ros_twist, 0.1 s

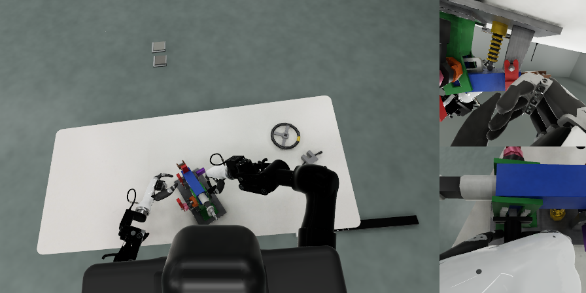R 349 -4 104, -50 41 -77, 84 46 -30, 21, tips -36 125 220, -31 162 204, -40 120 159, -60 125 150, -80 130 142. L 397 141 107, 47 -88 -1, 85 45 -26, 39, tips 36 118 224, 31 172 207, 41 123 159, 61 128 151, 82 135 145. Camera 22 -29 1224, 41 -1 -91, -6 -100 -2

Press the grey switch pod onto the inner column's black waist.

right_twist: {linear: {x: 0.000, y: 0.000, z: 0.000}, angular: {x: 0.00, y: 0.00, z: 0.00}}
right_gripper: {position: 0.000}
right_thumb: {thumb_x: 0.000, thumb_y: 0.000, thumb_z: 0.000}
right_index: {index_x: 0.000, index_y: 0.000, index_z: 0.000}
right_middle: {middle_x: 0.000, middle_y: 0.000, middle_z: 0.000}
right_ring: {ring_x: 0.000, ring_y: 0.000, ring_z: 0.000}
right_little: {little_x: 0.000, little_y: 0.000, little_z: 0.000}
left_twist: {linear: {x: 0.008, y: -0.017, z: -0.001}, angular: {x: 0.00, y: 0.00, z: 0.00}}
left_gripper: {position: 0.037}
left_thumb: {thumb_x: 0.000, thumb_y: 0.000, thumb_z: 0.000}
left_index: {index_x: 0.000, index_y: 0.000, index_z: 0.000}
left_middle: {middle_x: 0.000, middle_y: 0.000, middle_z: 0.000}
left_ring: {ring_x: 0.000, ring_y: 0.000, ring_z: 0.000}
left_little: {little_x: 0.000, little_y: 0.000, little_z: 0.000}
